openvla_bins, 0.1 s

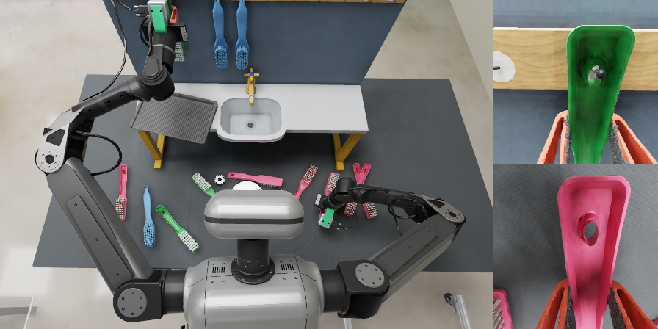R 303 172 1166, -6 40 91, -92 -37 10, 26. L -206 -400 793, 0 -91 41, 100 1 0, 26. Camera 1172, 1 -41 -91

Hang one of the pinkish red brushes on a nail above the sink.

121 115 116 133 125 145 0 128 127 129 128 128 128 0
